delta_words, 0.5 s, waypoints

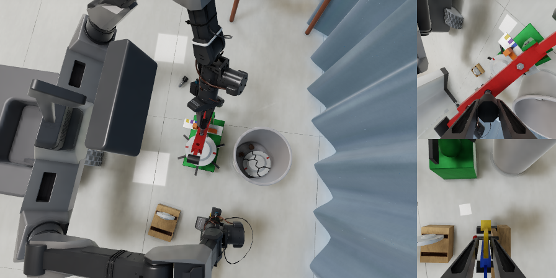R 13 886 -182, 0 100 2, 97 1 -26, 18. L -17 685 168, -15 74 -65, 74 52 42, 26. Camera 1080, 0 99 16, 100 0 0

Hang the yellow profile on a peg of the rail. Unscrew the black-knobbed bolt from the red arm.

R up 41 near 11 cw 13 tipright 1 open 27 L tipaway 0 close 26
